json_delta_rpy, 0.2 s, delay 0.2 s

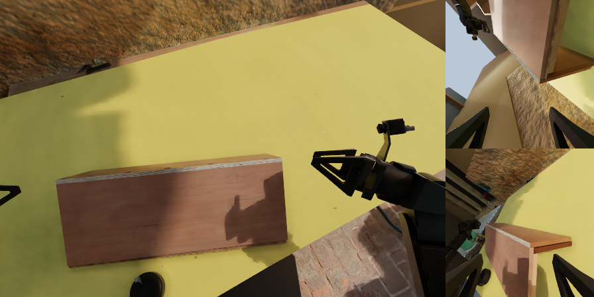R 395 -166 170, 46 87 -19, 54 -45 -71, 80. L 324 424 167, 44 -87 -22, 46 43 -77, 69. Base. Camera 219 26 520, 50 0 -87, 0 -100 0

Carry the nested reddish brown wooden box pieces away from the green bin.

{"right": {"position": {"x": 0.5, "y": 6.2, "z": -23.4}, "rotation": {"roll": 0.1, "pitch": 0.3, "yaw": -0.4}, "grip": 0.81}, "left": {"position": {"x": -3.7, "y": -1.5, "z": -22.2}, "rotation": {"roll": 1.0, "pitch": 1.3, "yaw": -0.2}}}
